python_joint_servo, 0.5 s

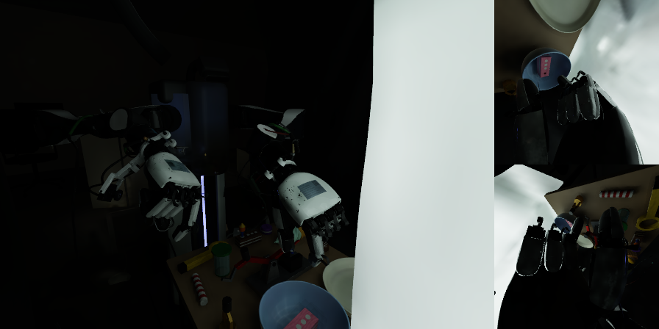R joints 4 -30 37 -27 -37 -51, 397 -248 173, -9 41 -91, -98 -21 0, 35, tips 49 100 62, 50 41 68, 27 74 -2, 39 71 -18, 48 69 -36. L joints 4 -107 93 64 57 -6, 567 -54 140, 9 -35 -93, 99 8 7, 35, tips 33 -110 65, 36 -40 73, 25 -74 9, 40 -72 -4, 57 -69 -15. Camera 821 -345 411, -81 53 -25, 55 84 0
right.servo_j([0.077, -0.520, 0.654, -0.478, -0.640, -0.896])
right.gripper.move(0.035)
right.move_thumb(0.049, 0.100, 0.062)
right.move_index(0.050, 0.041, 0.068)
right.move_middle(0.027, 0.074, -0.002)
right.move_ring(0.039, 0.071, -0.018)
right.move_little(0.048, 0.069, -0.036)
left.servo_j([0.061, -1.872, 1.627, 1.108, 0.988, -0.110])
left.gripper.move(0.035)
left.move_thumb(0.033, -0.110, 0.065)
left.move_index(0.036, -0.040, 0.073)
left.move_middle(0.025, -0.074, 0.009)
left.move_ring(0.040, -0.072, -0.004)
left.move_little(0.057, -0.069, -0.015)

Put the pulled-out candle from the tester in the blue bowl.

right.gripper.move(0.040)
right.move_index(0.051, 0.041, 0.068)
left.servo_j([0.093, -1.686, 1.191, 1.240, 1.255, -0.175])
left.gripper.move(0.042)
left.move_thumb(0.033, -0.109, 0.065)
left.move_index(0.036, -0.041, 0.072)
